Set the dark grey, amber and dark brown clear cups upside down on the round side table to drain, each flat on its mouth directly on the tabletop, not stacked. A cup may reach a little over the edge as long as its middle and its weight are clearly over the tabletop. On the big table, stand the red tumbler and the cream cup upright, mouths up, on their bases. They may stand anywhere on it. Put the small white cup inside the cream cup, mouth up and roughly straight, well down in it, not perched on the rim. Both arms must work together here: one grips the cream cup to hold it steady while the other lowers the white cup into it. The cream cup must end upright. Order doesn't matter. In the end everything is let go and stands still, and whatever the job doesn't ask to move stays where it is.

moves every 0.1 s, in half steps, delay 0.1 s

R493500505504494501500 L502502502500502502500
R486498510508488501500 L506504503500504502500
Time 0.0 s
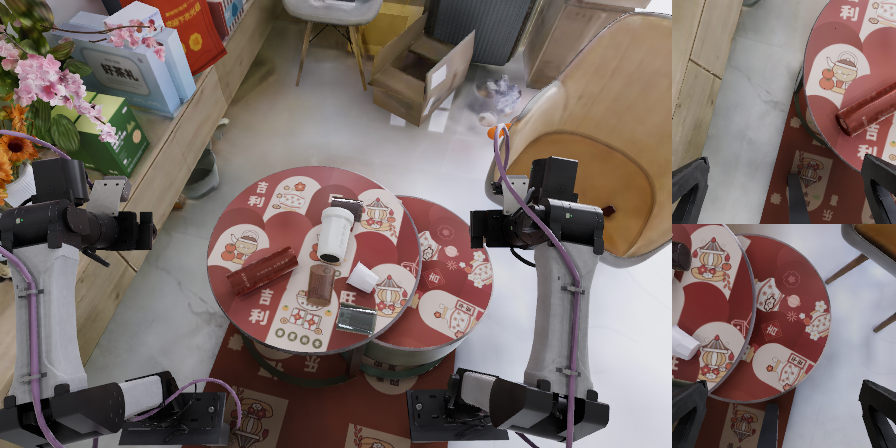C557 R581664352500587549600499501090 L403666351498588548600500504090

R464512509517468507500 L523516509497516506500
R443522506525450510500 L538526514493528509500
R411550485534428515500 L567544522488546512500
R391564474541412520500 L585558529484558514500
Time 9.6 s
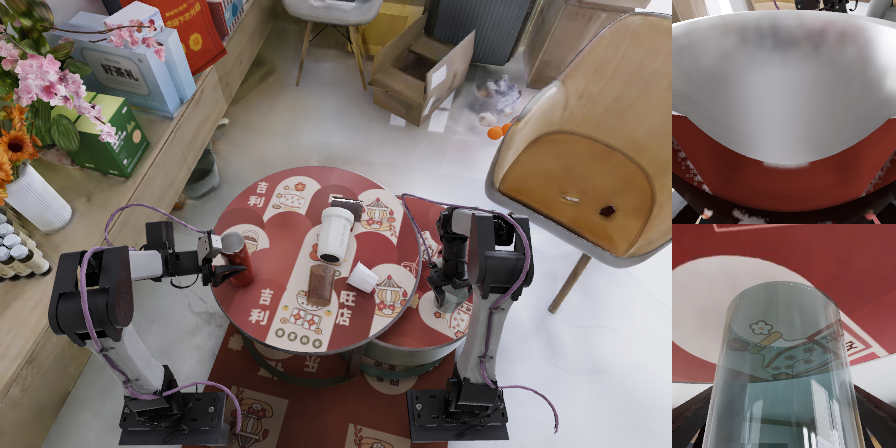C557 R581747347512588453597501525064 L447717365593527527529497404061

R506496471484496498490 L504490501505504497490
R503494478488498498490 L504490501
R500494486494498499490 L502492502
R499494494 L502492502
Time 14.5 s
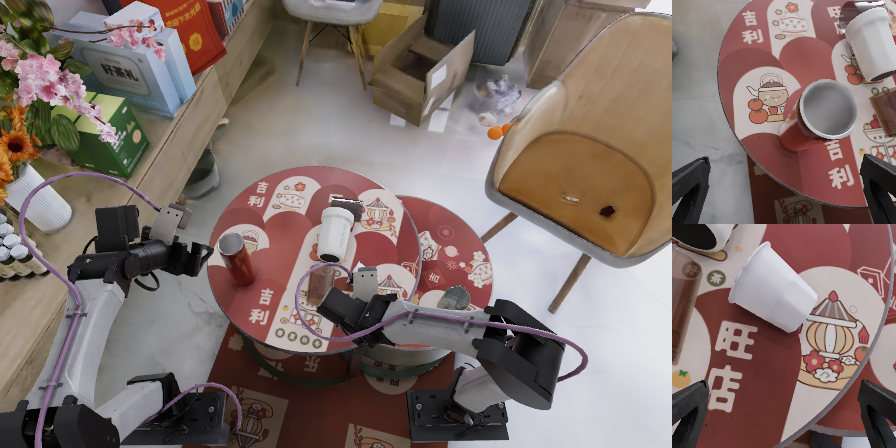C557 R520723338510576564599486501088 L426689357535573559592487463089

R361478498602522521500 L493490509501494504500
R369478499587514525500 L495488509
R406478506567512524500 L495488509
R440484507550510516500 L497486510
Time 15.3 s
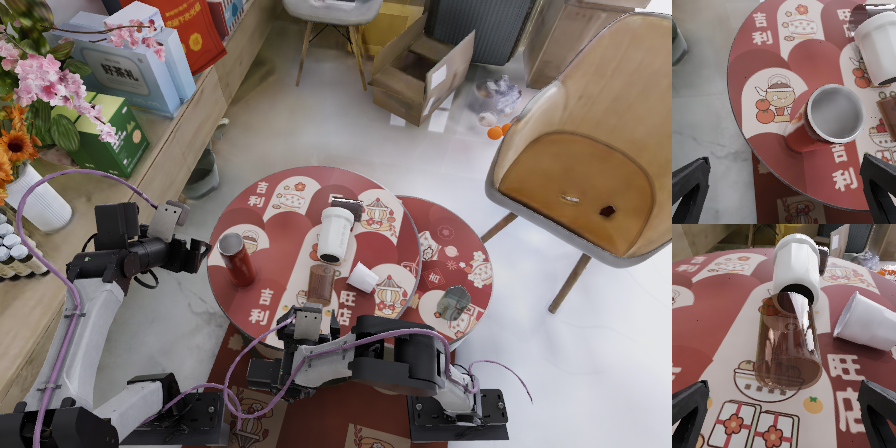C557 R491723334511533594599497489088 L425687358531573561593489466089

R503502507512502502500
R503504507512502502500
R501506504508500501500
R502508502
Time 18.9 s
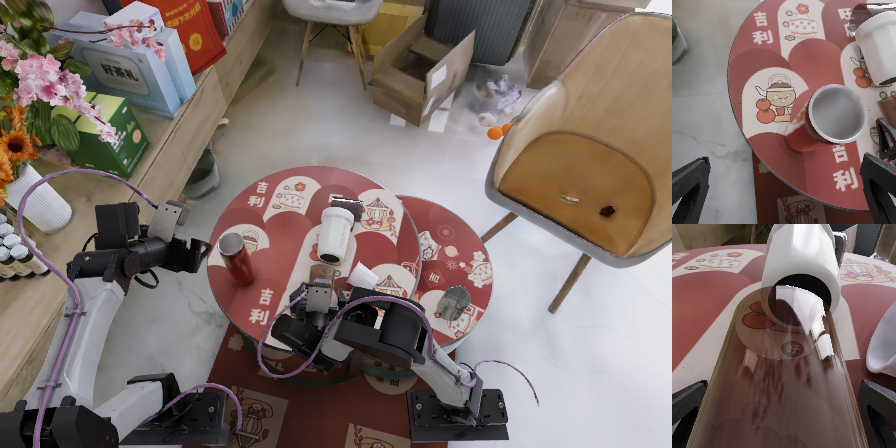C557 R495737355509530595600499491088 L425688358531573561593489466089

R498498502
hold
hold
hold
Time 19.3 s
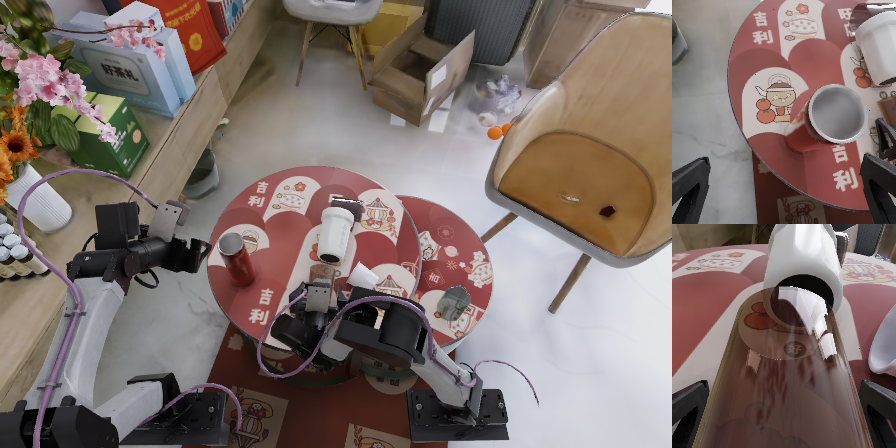C557 R494737355509530595600499491088 L425688358531573561593489466089

R500498500502500500460
R500500500502500500460
R502500500500500500460
R502500500500500498460
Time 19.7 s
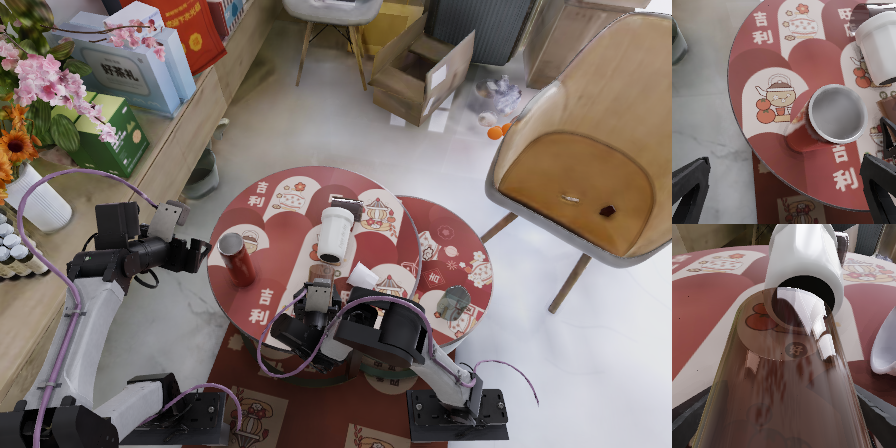C557 R494737355508529595600500491065 L425688358531573561593489466089

R502500498500500498460
R502500498500500498460
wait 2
R506498499499500496490
R509494497497500491490
R513464494496500487490
R517434492494500483490
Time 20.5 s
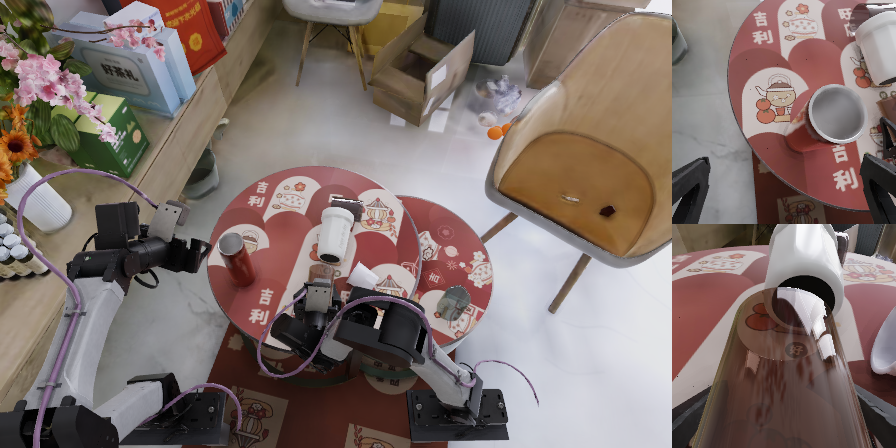C557 R494737355509530595600499491065 L425688358531573561593489466089

R513400494496500489490
R503376496496498499490
R521406493478494499490
R540444490458488496490
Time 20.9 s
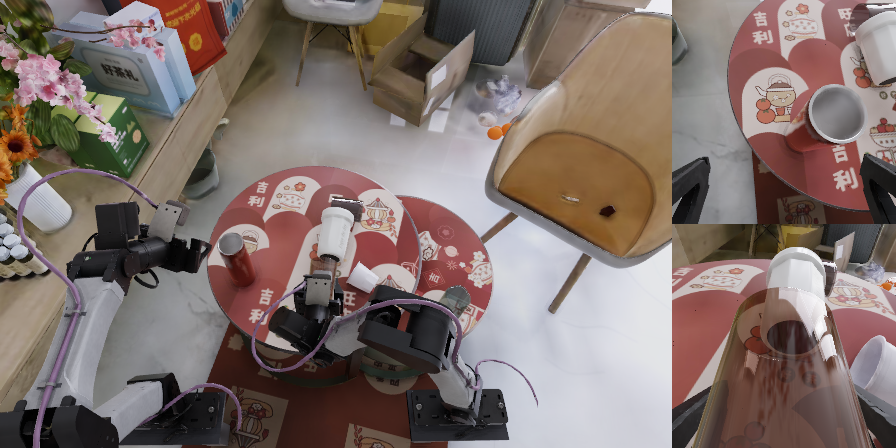C557 R496724354509531595600496492065 L425688358531573561593489466089

R591470489432484492490
R629484487414482493490
R658490485408482496490
R660494483407480498490
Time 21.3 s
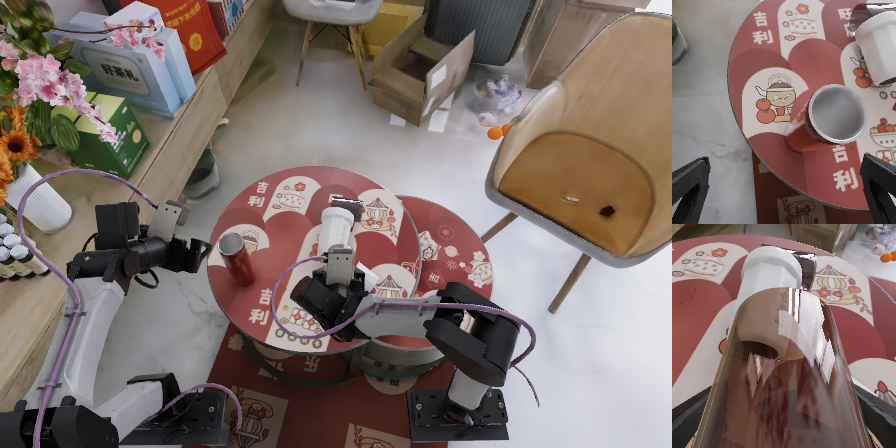C557 R510714357506556583600496495065 L425688358531573561593489466089

R649512476409478499490
R638522472409474501490
R627524474412472505490
R625522478416472508490
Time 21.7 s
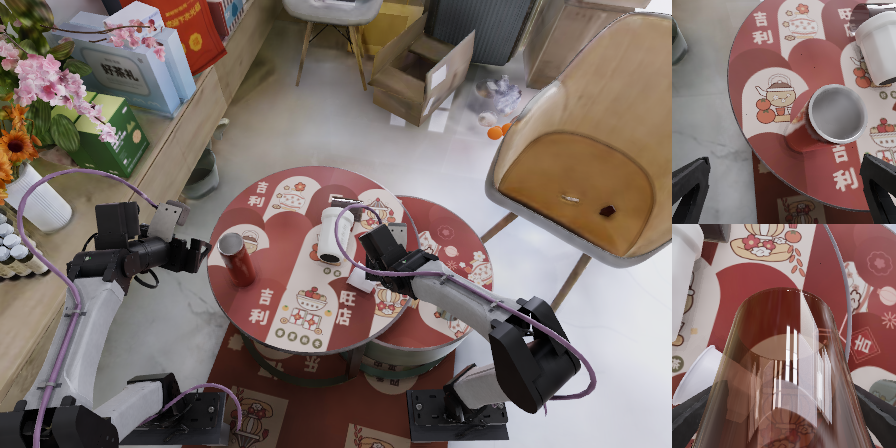C557 R540714361508585552600494495065 L425688358531573561593489466089

R630538481414476507490
R634556480410478509490
R637566478409480511490
R637564478411482511490
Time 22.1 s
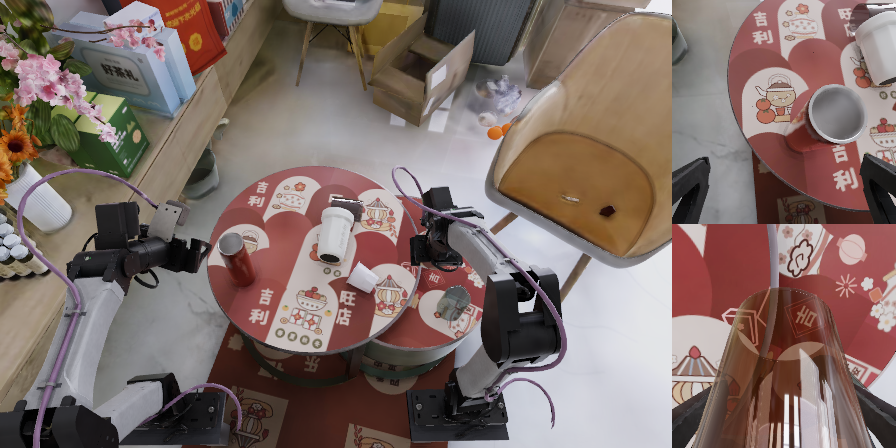C557 R567722365506599513600494497065 L425688358531573561593489466089

R619562487423486513490
R604560497435490513490
R567556500458492512490
R538552502474494508490
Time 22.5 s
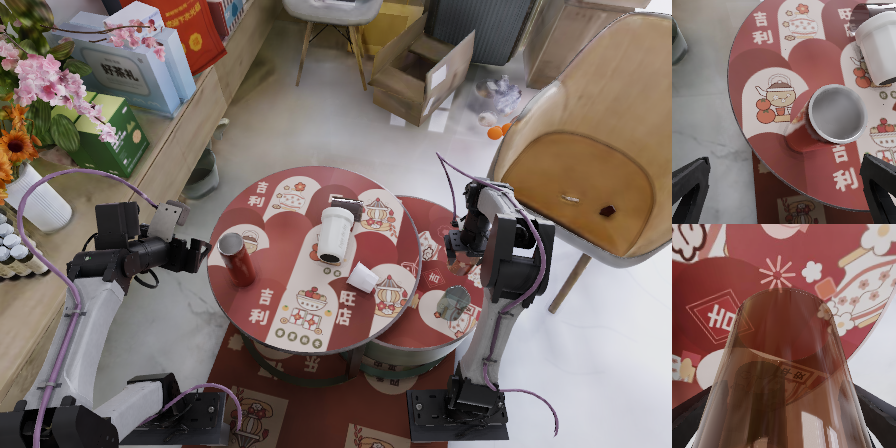C557 R591736371503598480600497497065 L425688358531573561593489466089

R506540485481494507490
R493534479485494506490
R489524476487496506490
R491518478489498504490
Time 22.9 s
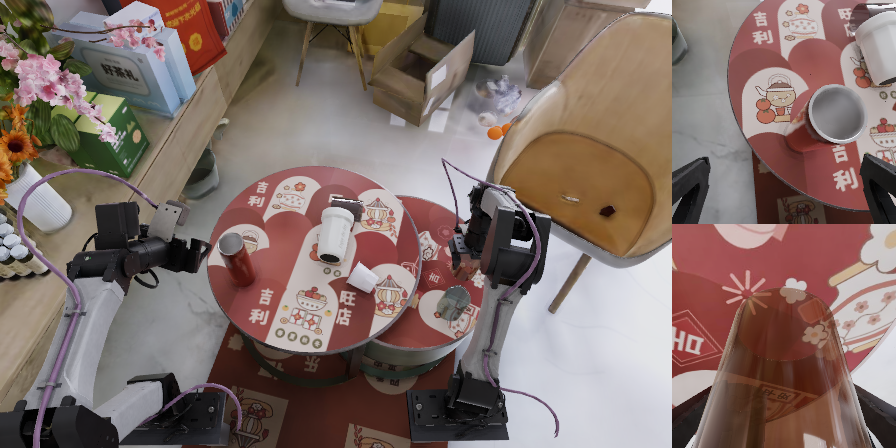C557 R594745371501596473600499500065 L425688358531573561593489466089

R489510476489498504490
R489504476489500504490
R489500476489500504490
R489498478489500504490
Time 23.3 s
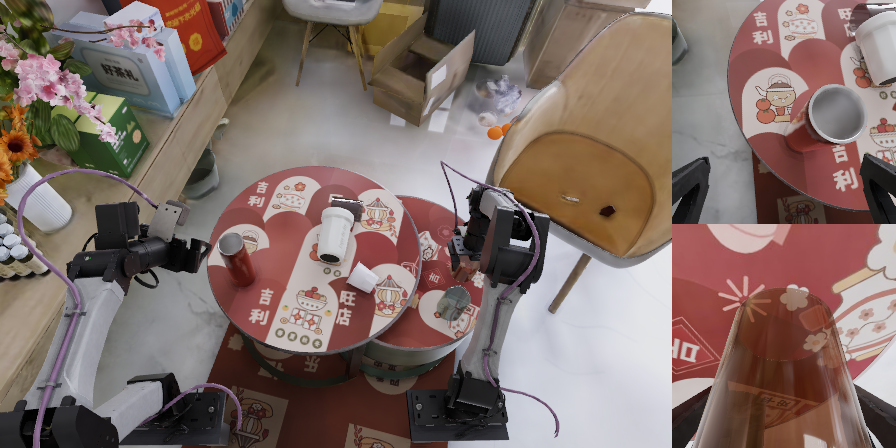C557 R594747371501596473600499500065 L425688358531573561593489466089

R489498476489500504490
R489498478489500504490
R491498478489500504490
R491498480491500505490
R492498485493500503490
R493498491
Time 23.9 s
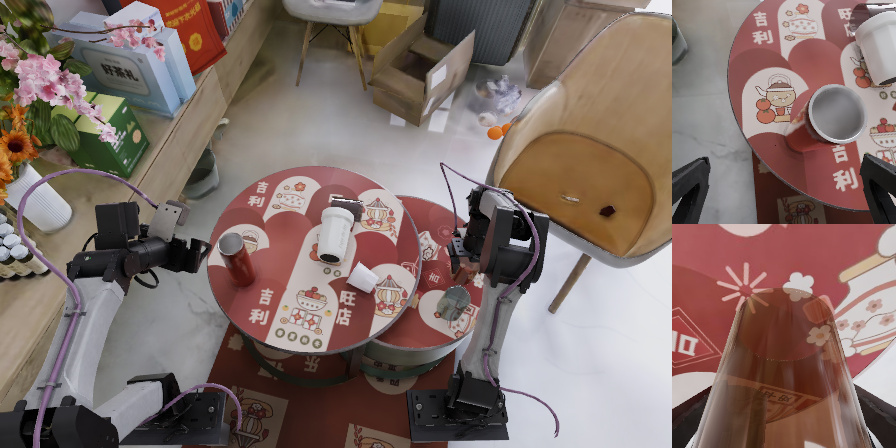C557 R594747369500595470600499500065 L425688358531573561593489466089

R497498495
hold
hold
hold
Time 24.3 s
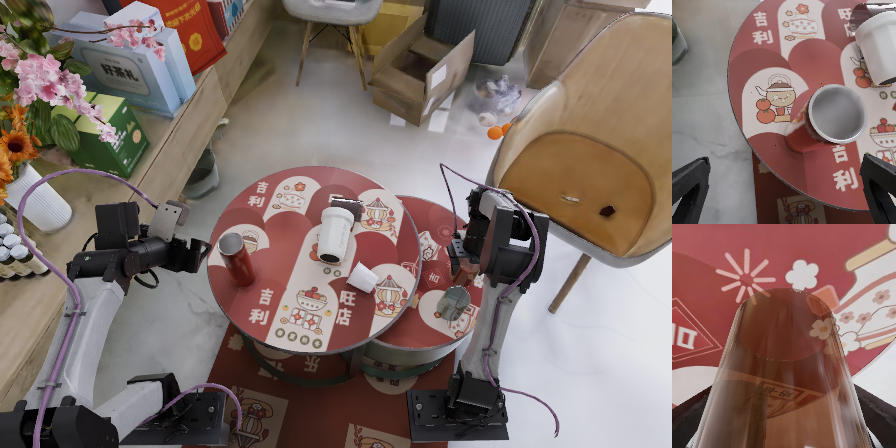C557 R594747368500595468600500500065 L425688358531573561593489466089

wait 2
R500498502502498500525
R498498502502498500525
R498498502502500500523
R499498504
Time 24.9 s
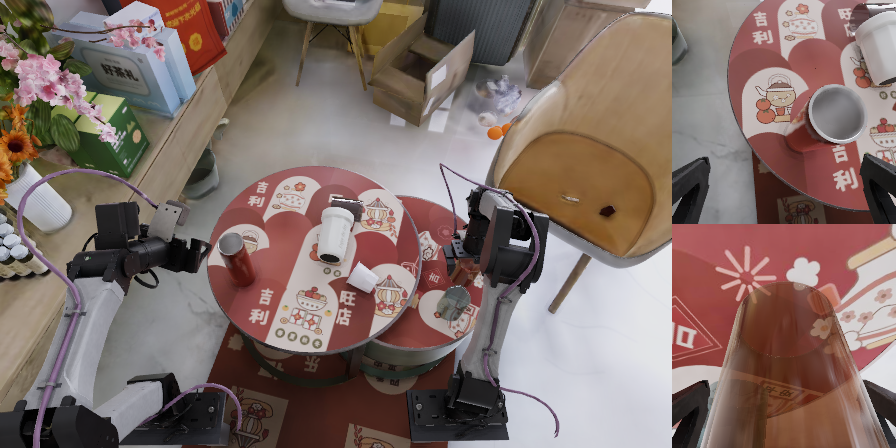C557 R594747368500595468600500500088 L425688358531573561593489466089

R499498506
R499498506
R499498506
R501498506
R501498504
R500490498498500500500
R497482491494500501500
R497448491491500503500
R495416491490500502500
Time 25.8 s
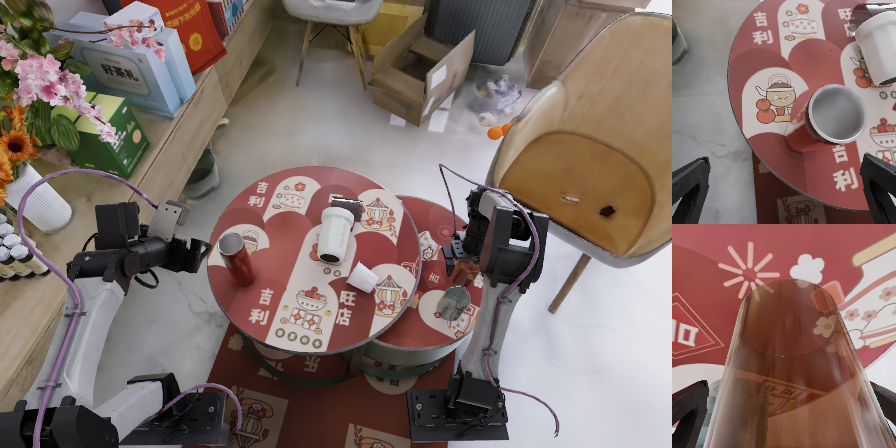C557 R593746367499594467600501500089 L425688358531573561593489466089

R498394514498502500500
R498386528504504499500
R474396541519510497500
R449410543529516496500
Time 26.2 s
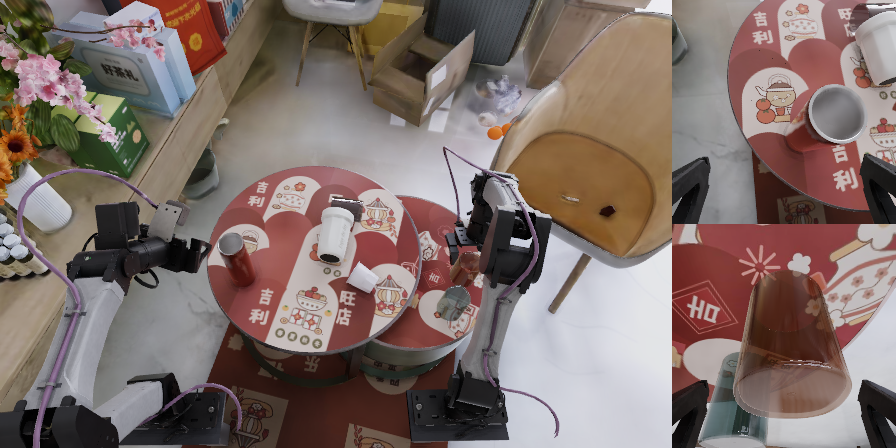C557 R593734372500595468600500500089 L425688358531573561593489466089

R399422529539518496500
R363432526547520495500
R339442523553520494500
R333448534559524495500
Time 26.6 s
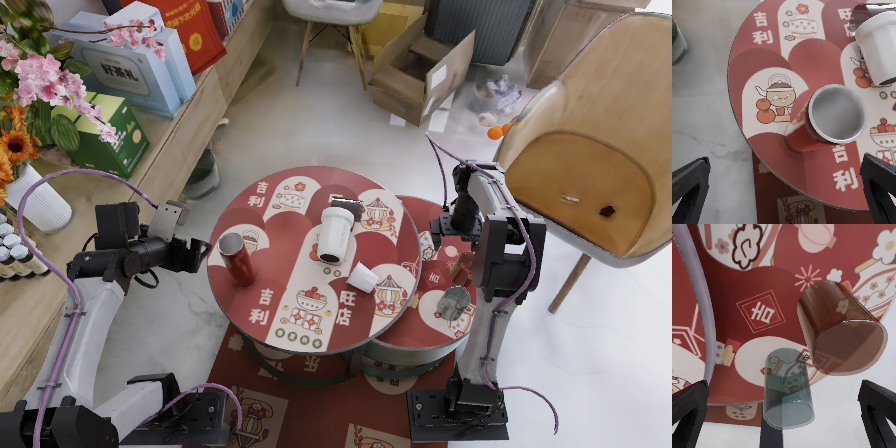C557 R576723374502599485600498497089 L425688358531573561593489466089

R339456539563526495500
R342458541565528496500
R346456542565530496500
R350452544568530494500
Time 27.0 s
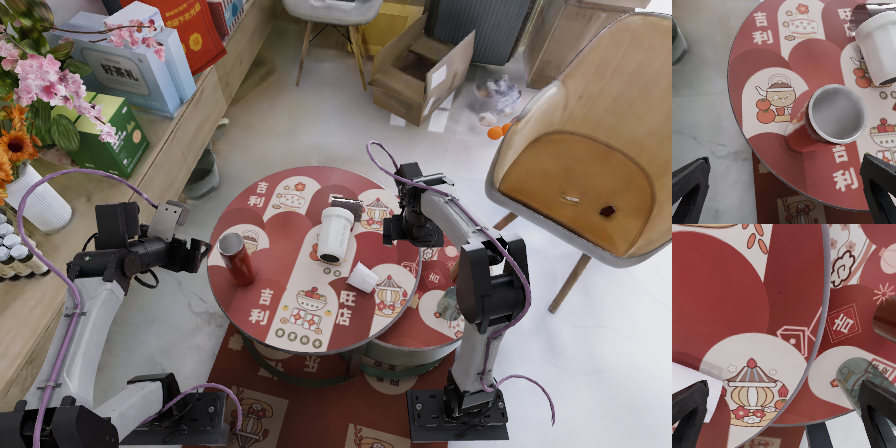C557 R550717374503600507600497494089 L425688358531573561593489466089

R350448544570530494500
R352448541569528496500
R363450540563522497500
R368454543557518500500
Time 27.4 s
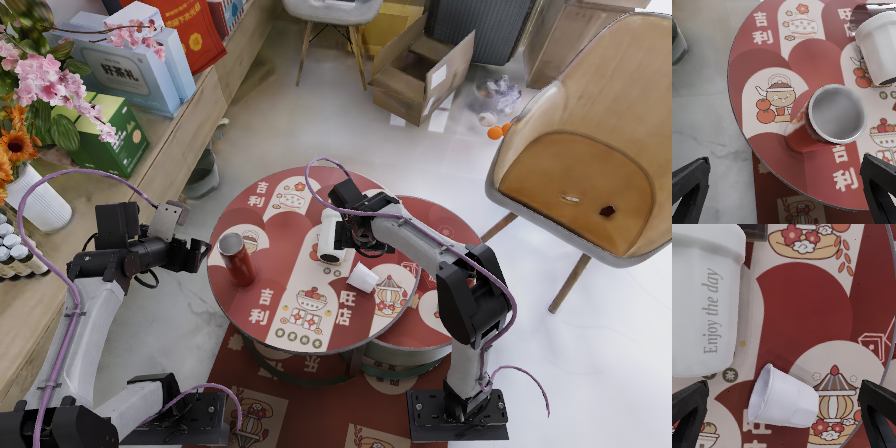C557 R519712373508593535599496490089 L425688358531573561593489466089

R402472544542516500500
R436484539532514501500
R475488535522514499500
R493488535518514501500
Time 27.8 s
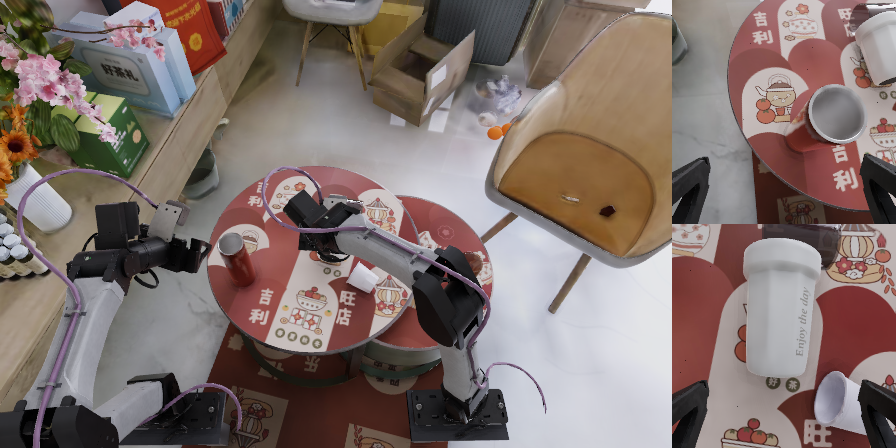C557 R502709374508587549599498489089 L425688358531573561593489466089

R499488534516512500500
R498492530514510500500
R498494528512508500500
R498494526512506500500
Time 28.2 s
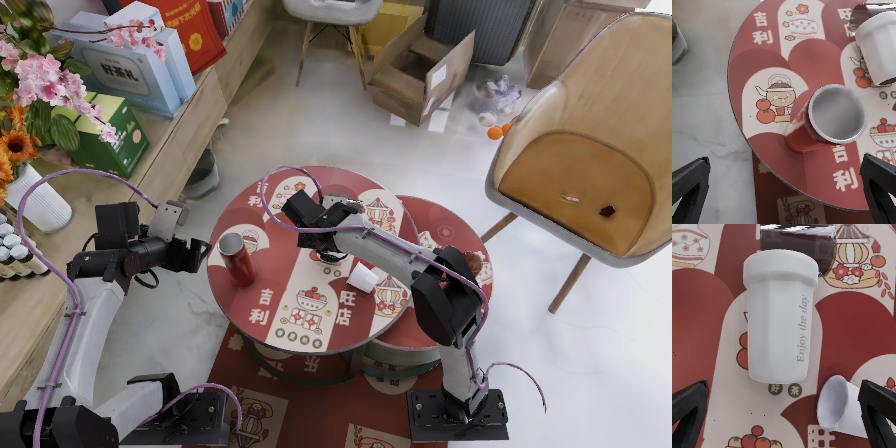C557 R502708375509585552599498486089 L425688358531573561593489466089

R497496522510506499500
R500494516508504501500
R498496512
R499498506
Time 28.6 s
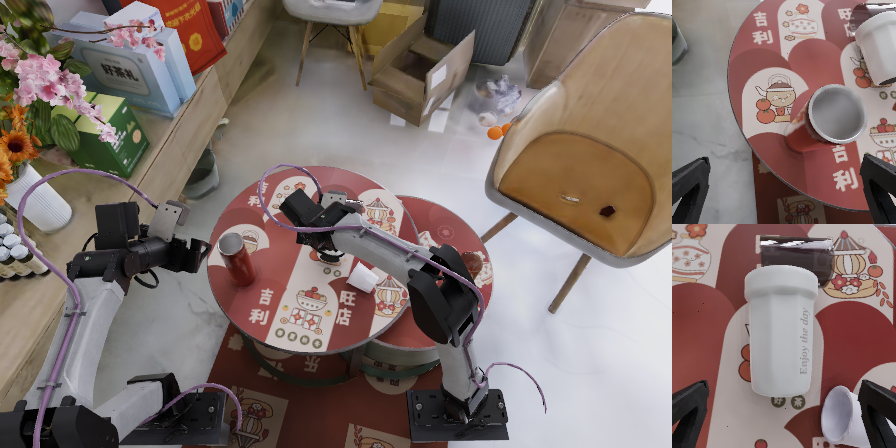C557 R501707378510583555599498484089 L425688358531573561593489466089

hold
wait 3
R495502503502500502500
R491504509503498505500
R487528518505498507500
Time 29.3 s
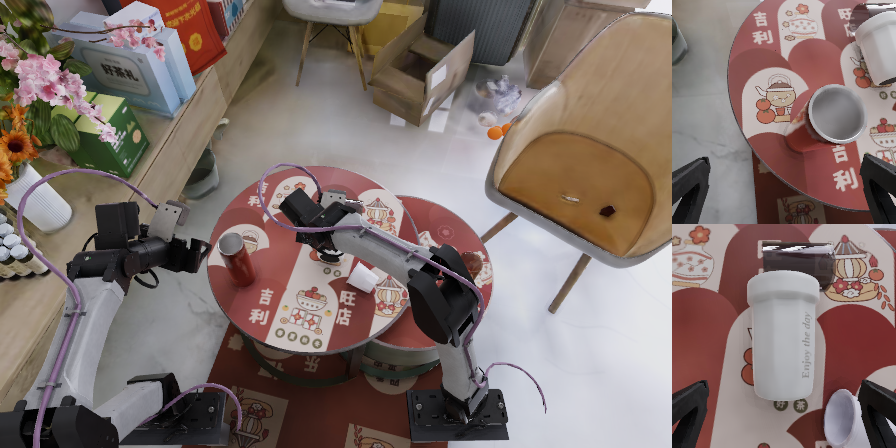C557 R501707378510582556599500483089 L425688358531573561593489466089

R486552528507498509500
R494598527
R504630527498498500500
R510628526494498497500
